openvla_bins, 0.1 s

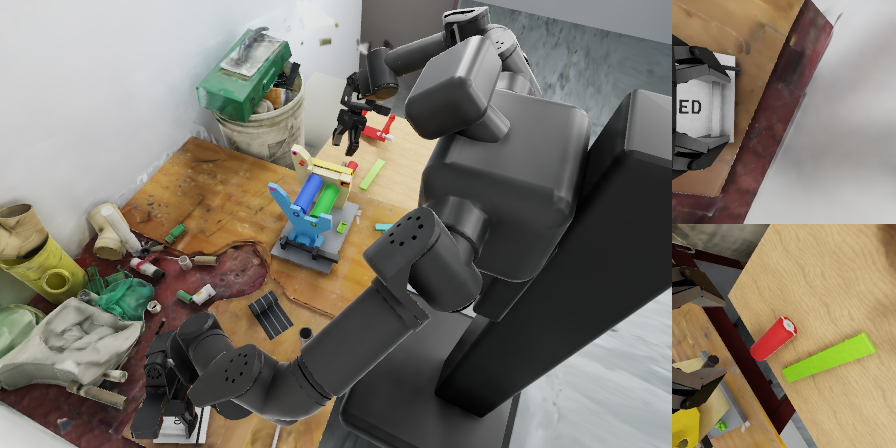R 21 -240 1333, -29 84 45, 52 54 -66, 70. L -353 450 901, -6 91 41, -100 -4 -7, 60. Camera 1028, 0 -58 -82

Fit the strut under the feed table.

139 131 131 133 117 120 168 128 128 128 128 128 128 44
